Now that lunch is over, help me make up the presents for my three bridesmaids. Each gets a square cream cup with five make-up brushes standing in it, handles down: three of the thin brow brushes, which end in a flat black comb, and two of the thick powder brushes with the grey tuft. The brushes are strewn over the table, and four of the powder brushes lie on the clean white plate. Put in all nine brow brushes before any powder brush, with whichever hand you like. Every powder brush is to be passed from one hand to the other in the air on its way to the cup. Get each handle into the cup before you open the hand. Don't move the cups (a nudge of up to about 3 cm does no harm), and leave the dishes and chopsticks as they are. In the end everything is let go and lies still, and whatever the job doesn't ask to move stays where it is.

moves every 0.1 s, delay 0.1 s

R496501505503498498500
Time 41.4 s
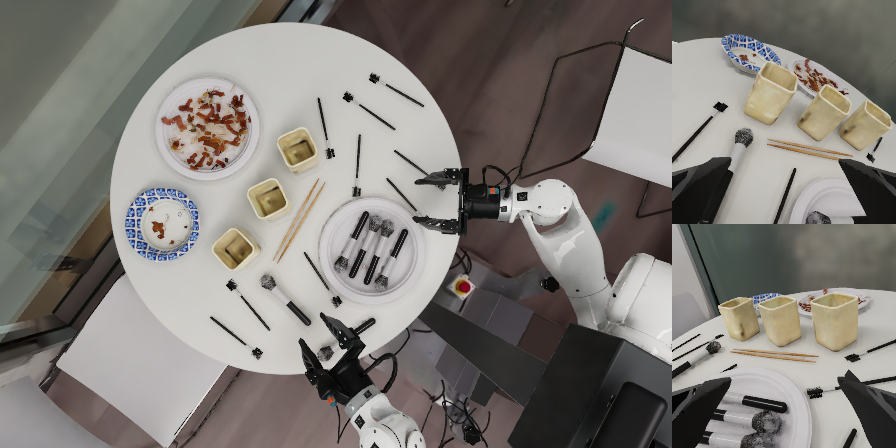C586 R544738280404526505510519598072e644726208 L488732213441547566550458575072e550700092

R491503510505497497500
R483504518508495495500
R478507524510493493500
R485502516506496497500
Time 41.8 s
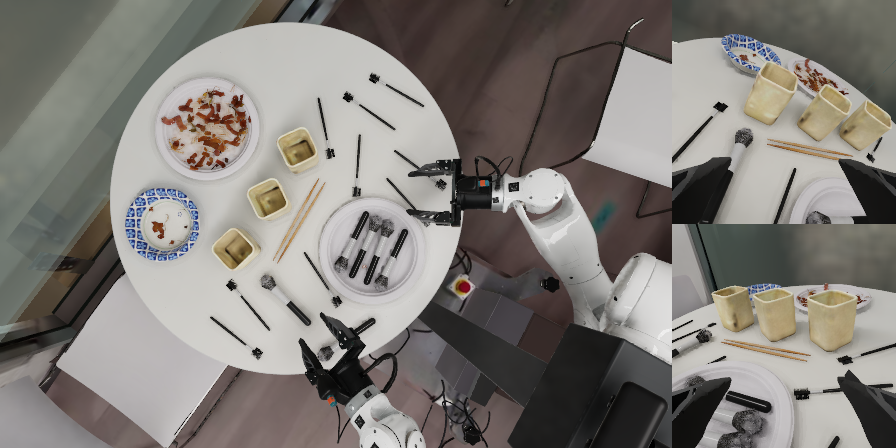C586 R538740287406533502504507600072e643729218 L488732213441547566550458575072e550700092

R486504515507496496500
R481507521511493493500
R484503517508494495500
R483504516508494495491
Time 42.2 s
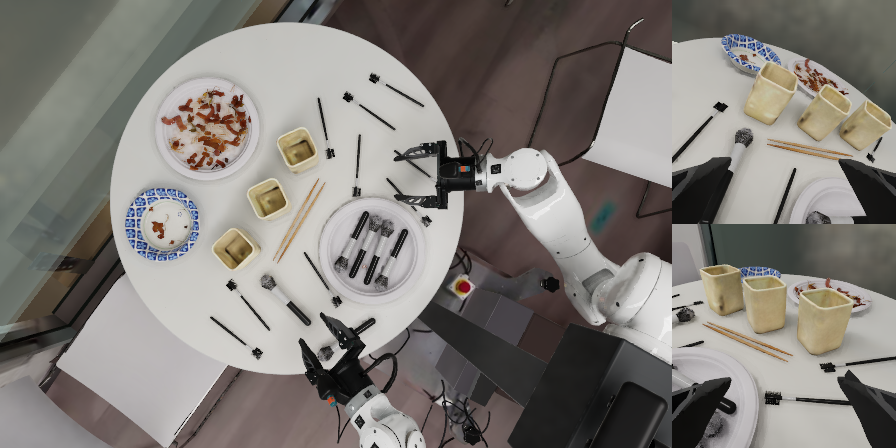C586 R532741294408539500498495600072e640732234 L488732213441547566550458575072e550700092

R480508522511492492491
R485503515508495495495
R486504515508495495490
R481508520511492492490
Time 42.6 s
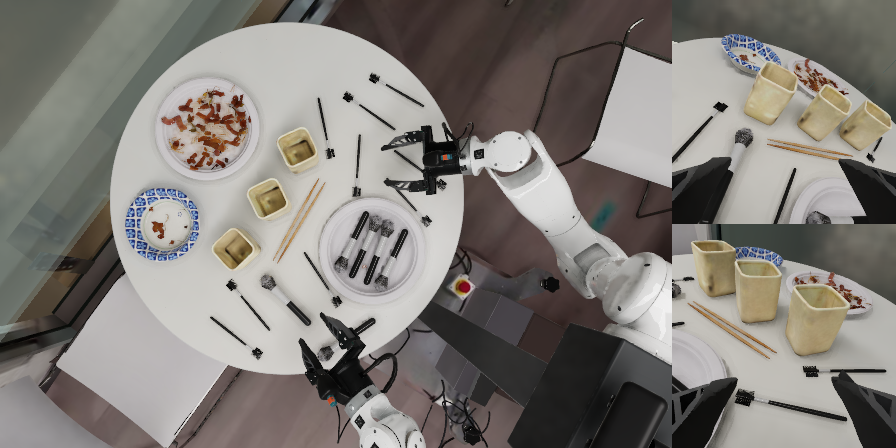C586 R526744301412548498488483598060e636731248 L488732213441547566550458575072e550700092

R478506525514491491486
R478507523514491491490
R480508522513491491486
R481508521513491491490
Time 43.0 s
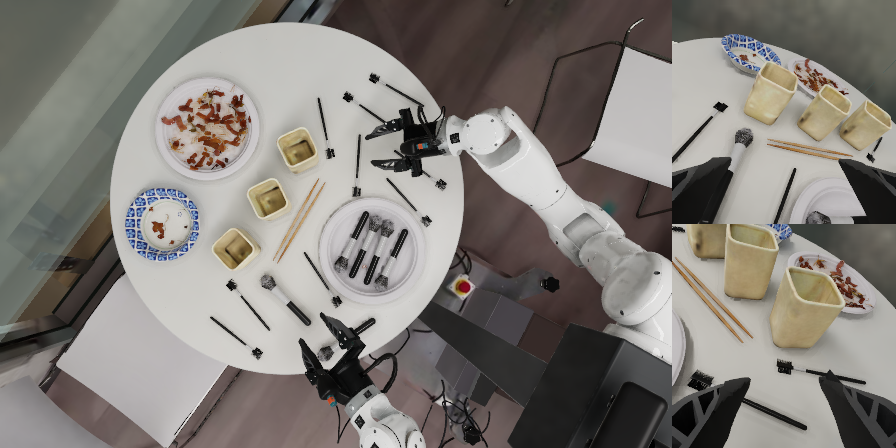C586 R517747312420559498472466590042e630727264 L488732213441547566550458575072e550700092

R481507520514491491485
R482507520514491491490
R483507519513491491495
R484507518513492491500
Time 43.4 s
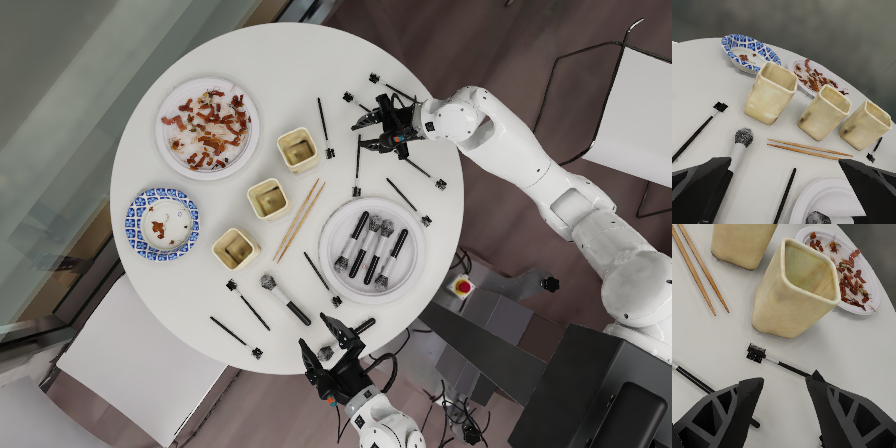C586 R510750320428569501456453577028e622721276 L488732213441547566550458575072e550700092

R485506517514492491500
R485507516514491490500
R486506516513491490500
R487506516513491491500
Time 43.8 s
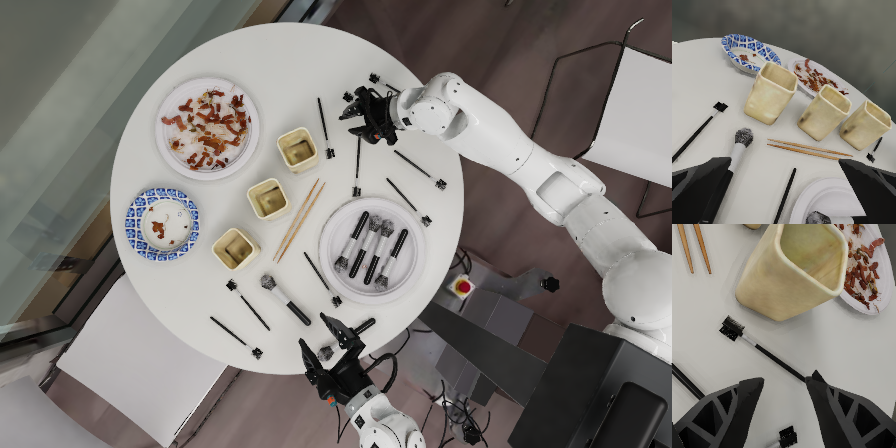C586 R504753327437578508441446560028e613714283 L488732213441547566550458575072e550700092

R488506515514491491500
R489506514514492491500
R489505512513492491500
R489506511513491491500
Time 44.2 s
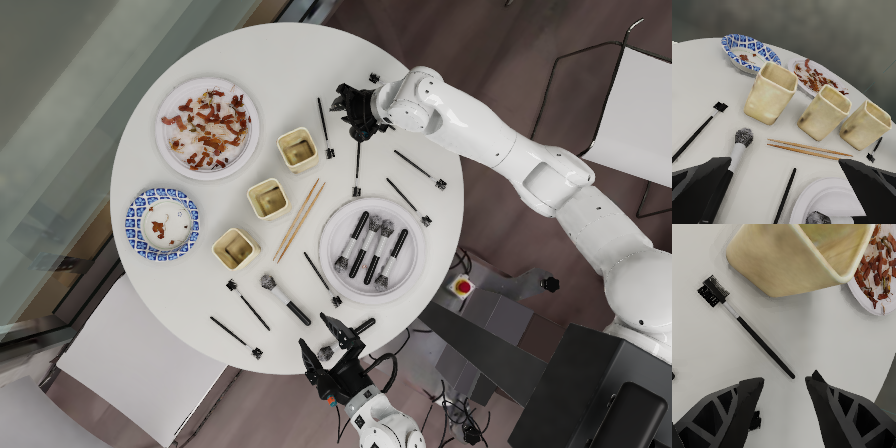C586 R500755334447583518427444540028e605709286 L488732213441547566550458575072e550700092

R490505510514491491500
R491505510514492491500
R491505508513491491500
R492505507513491490500
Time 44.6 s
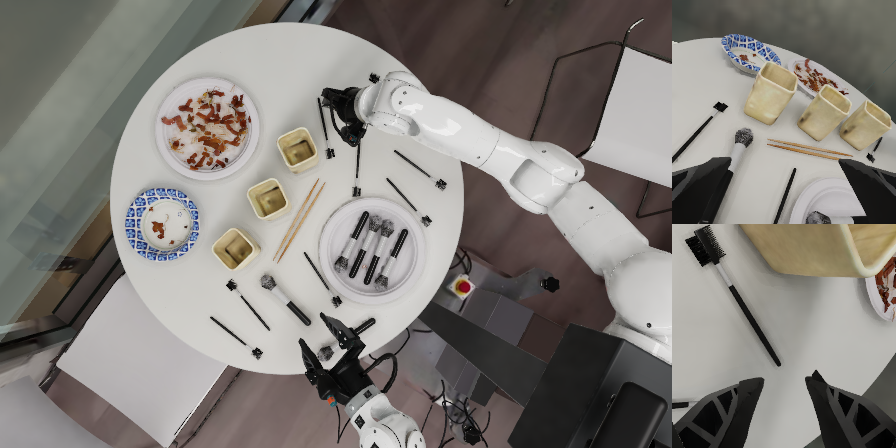C586 R496757338454584528416449518028e599705287 L488732213441547566550458575072e550700092

R494504507514491490500
R494503505513492492500
R497503503508495495500
R497503502507495495500
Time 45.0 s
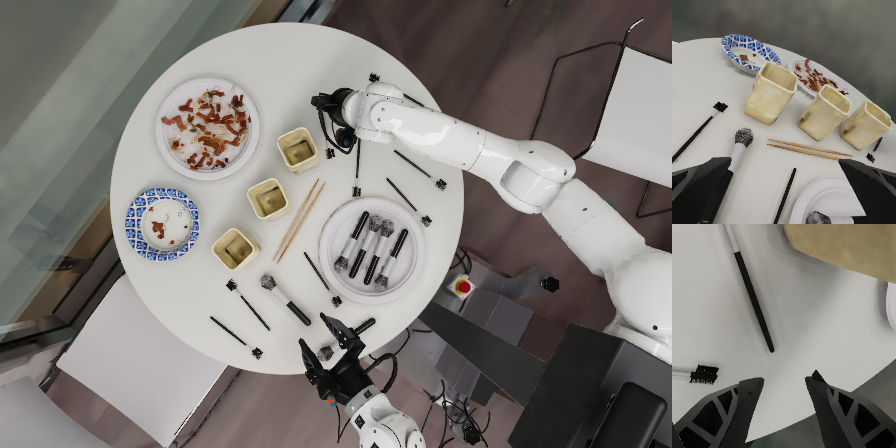C586 R494758341460583538410457501028e594702287 L488732213441547566550458575072e550700092

R497503504511493493500
R496502502508494494500
R497503501507495495500
R498502503510495494500
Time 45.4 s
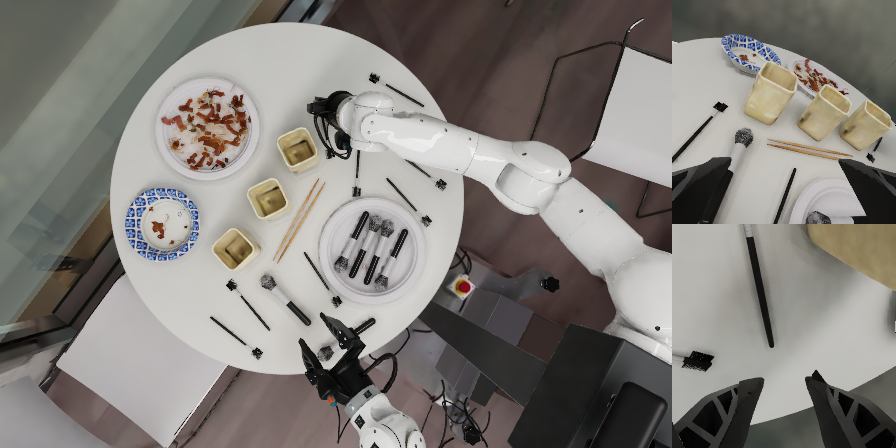C586 R493759343464581546407465489028e592702286 L488732213441547566550458575072e550700092

R498504500508495494500
R498503499506495495500
R500502501503497498500
hold
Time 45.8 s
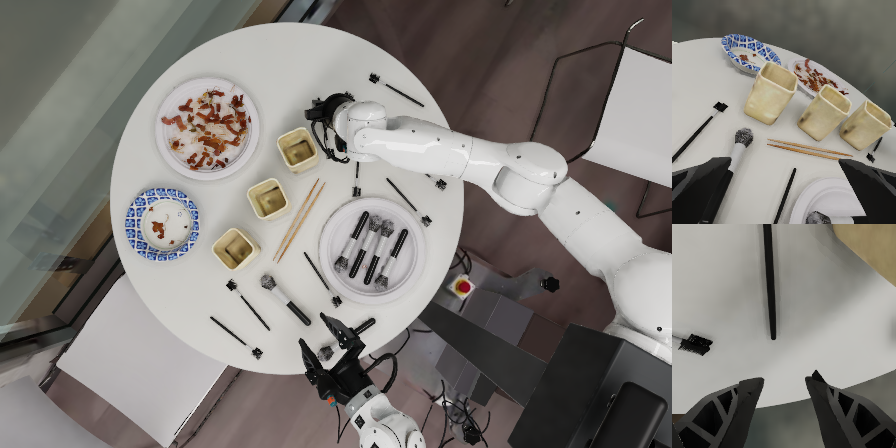C586 R493760343466579551406472480028e591701286 L488732213441547566550458575072e550700092

hold
hold
hold
R498507502 L501499503500501500500
R497513504 L503498505500503501500
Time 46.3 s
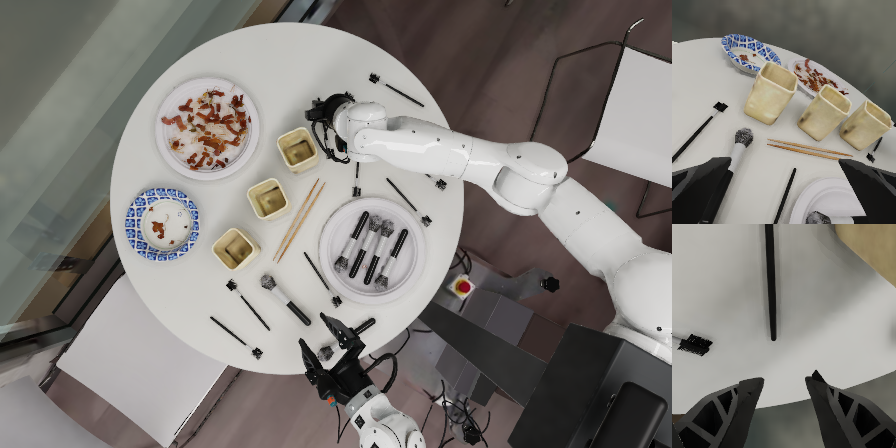C586 R492761343465579551406471480028e590701285 L488732213441547566551458575072e550700092

R497522508 L504498507501504501500
R496527510 L503499506500503500500
R498526509501501499492 L503499507500504501500
R499521508501501499492 L503497508501505501500
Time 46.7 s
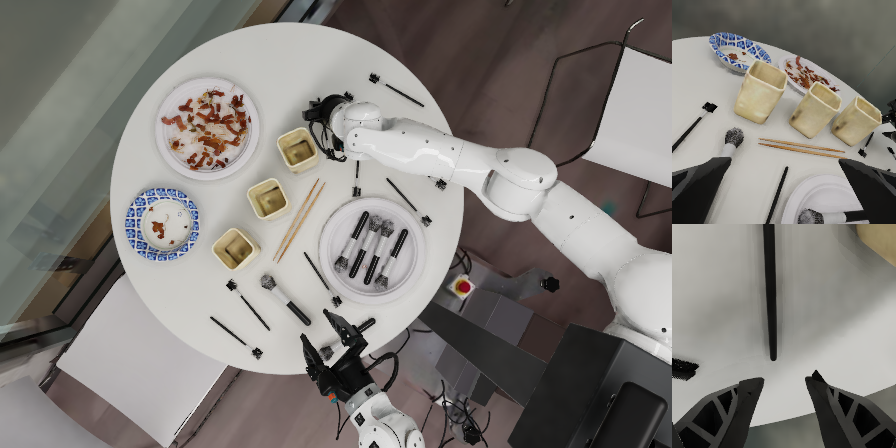C586 R490771346465579551406472480024e584700282 L489731216445546570555458572072e549700093

R499515506500501499490 L504498508501506501500
R500511505500501499493 L504498509501506501500
R500507504500500500495 L504499509500506501500
R500506503 L503498509500506501500
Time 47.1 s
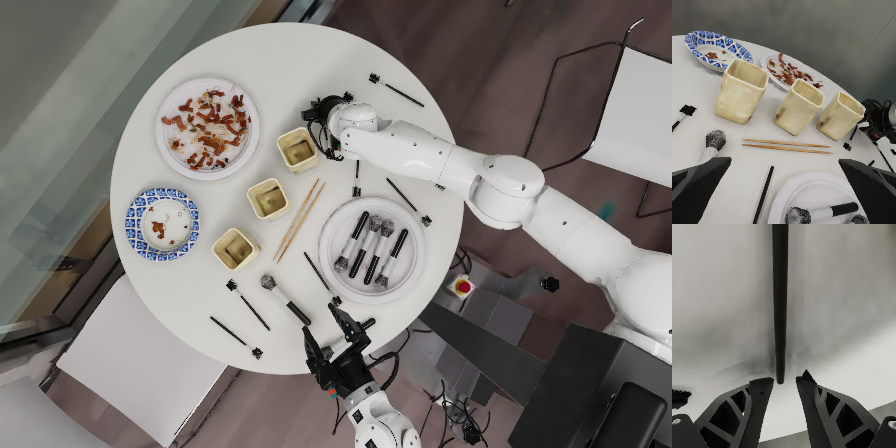C586 R489776347465579551406472480014e579699279 L491730220451544575562458566072e547700093

R501503502501501499487 L503498508501506502500
R501502500500501499487 L503498508501506502500
L503499508500506501500
L503498508500506501500
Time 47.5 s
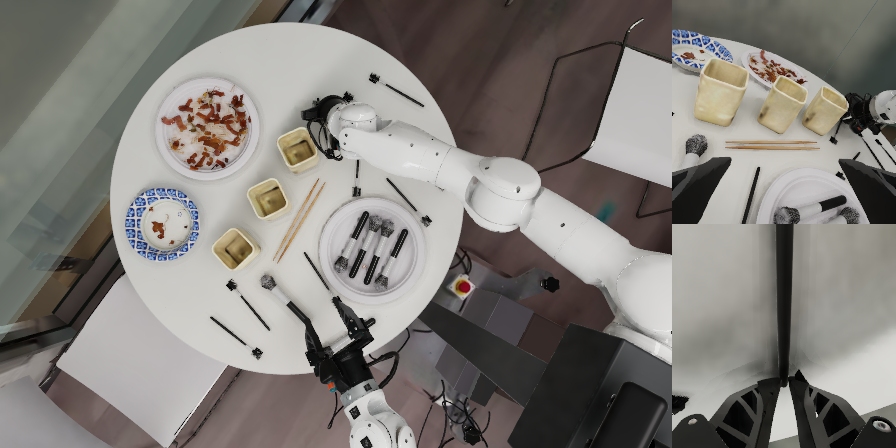C586 R489776348466579552406472480004e577698278 L493729224457542580569458559072e546700094

L503498508501506501500
L503498508501506502500
R501494498 L502499507501506502500
R502487497 L503499507501506501500
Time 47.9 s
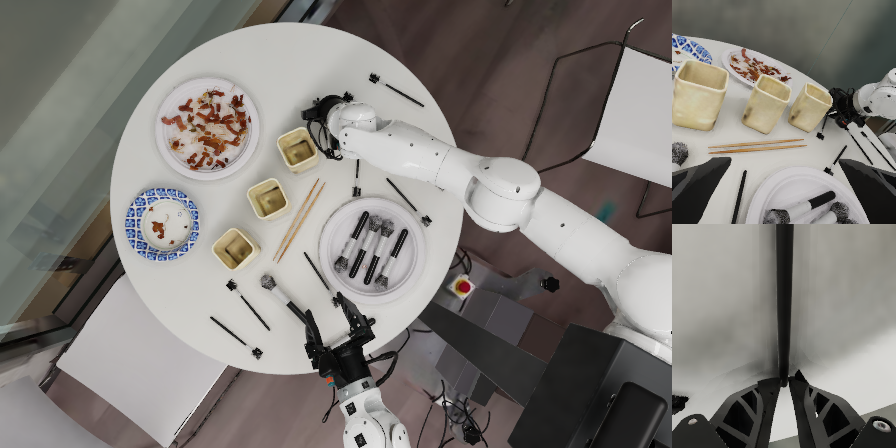C586 R490776348467579552406473481004e579699279 L495727227464540584575459552072e544700095

R502480486497500500497 L503499507500506501493
R503478475494501499497 L503499507500506501493
R503482468491502498497 L502499507501506501494
R504487466489503498497 L502499507501506501500
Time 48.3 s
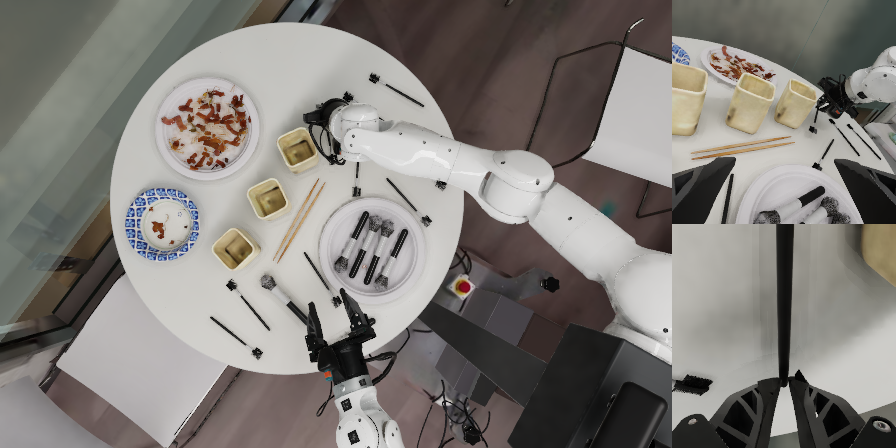C586 R493769339471584545404475486004e585701282 L496727230471539588580459544065e542700097

R502491479493502499497 L501500504500503501500
R503494479491502498497 L501500504500503501500
R507495470487504496497 L502499506501505501500
R502494477491503498497 L500499504501504501500
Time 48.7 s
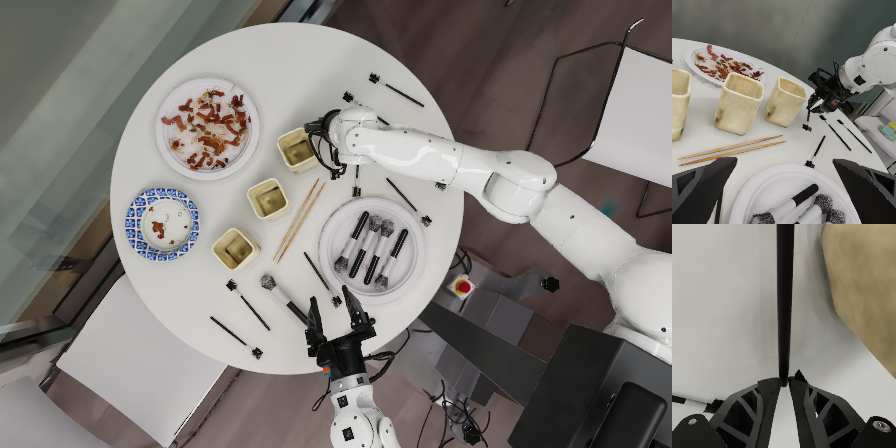C586 R496767328478592533403478494004e586702282 L497726232476537590583460539064e540700098

R502495477491503498497 L501500503500504501495
R507496470487504496497 L502500505500505501495
R503496477490503498497 L501500504500503501500
R503496478491503498497 L501500504500504501500
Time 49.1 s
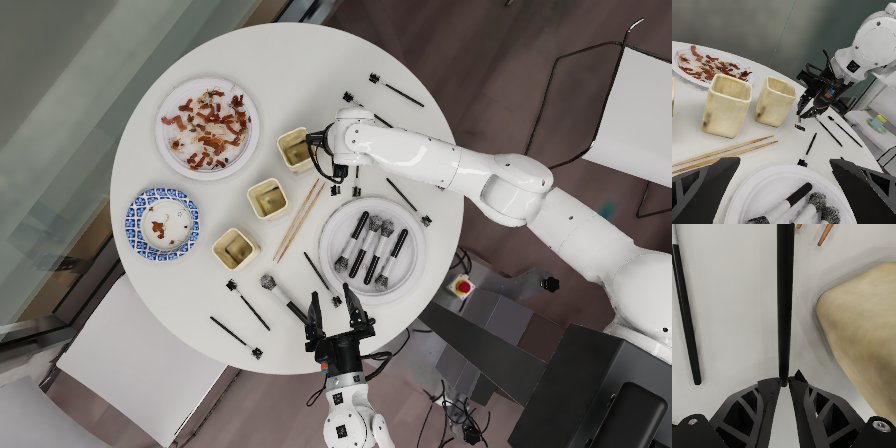C586 R498766318483597520402483501004e584702281 L498726234481537591586461534059e539701099

R507496470487504497497 L503500505501505501500
R503496477491503498497e500495504 L500499503501503501500
R504497478491504498497e500494506 L501500504500504500495
R508496472488504496497 L501499505500505501495
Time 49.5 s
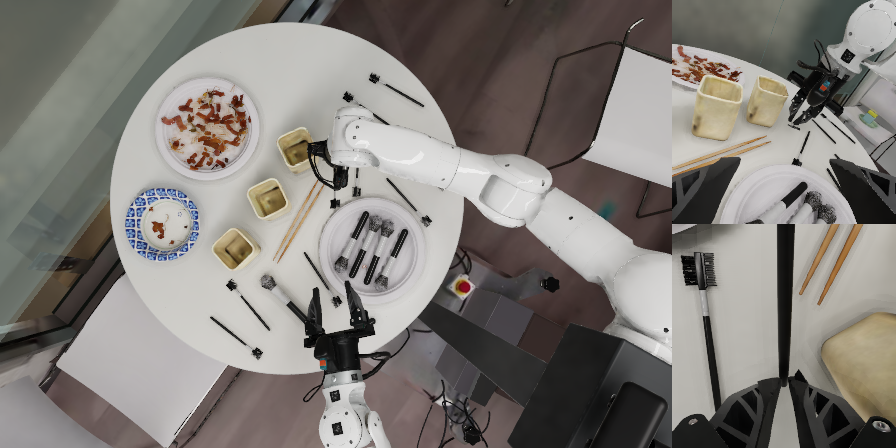C586 R501765306488599505401488510004e584701281 L499726236487536592588462528057e537701100

R505497479491502497497 L500500503501503501500
R505496481492503497497 L501500503501504501500
R508496472488505495497 L502500505501505501500
R507497483493502496497 L500500504500503501500
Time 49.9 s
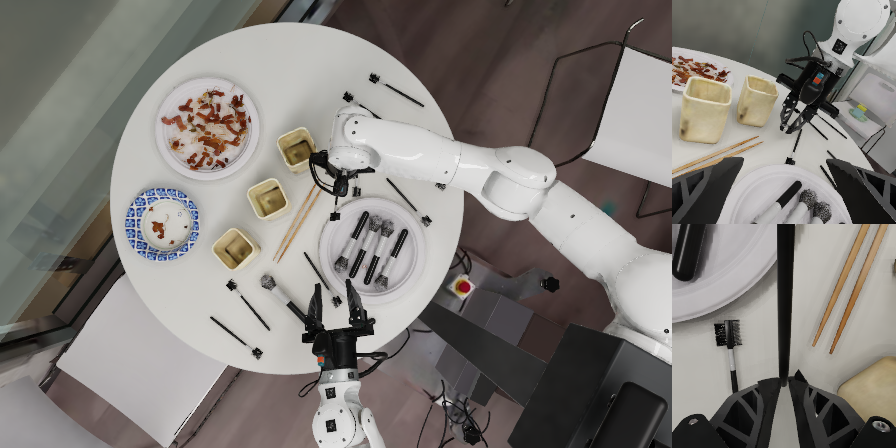C586 R503764294494599487401496517004e584697284 L500725237492534594590463521055e536701102

R507496482492502497497 L500501503500503500495
R508495471487504496497 L501500504500505500495
R505495481493503497497 L500500503500503501500
R506495481492503496497 L500499503501502501500
